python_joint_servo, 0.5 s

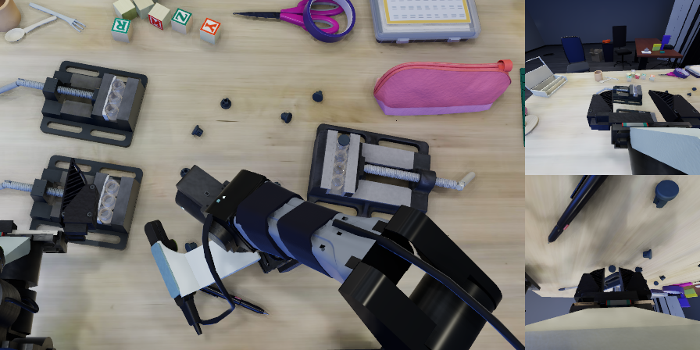R joints 50 102 56 -55 23 -64, 213 -104 14, 20 -38 -90, 89 45 1, 37. L joints 0 0 1 -3 0 2, 261 244 182, 100 -1 -5, -1 -100 -5, 97. Camera 8 -2 859, 33 -7 -94, -1 -100 7
right.servo_j([0.874, 1.788, 0.985, -0.954, 0.399, -1.118])
right.gripper.move(0.037)
left.servo_j([-0.004, 0.000, 0.012, -0.058, 0.006, 0.042])
left.gripper.move(0.097)

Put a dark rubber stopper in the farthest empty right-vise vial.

right.servo_j([0.870, 1.780, 0.989, -0.958, 0.393, -1.112])
right.gripper.move(0.010)
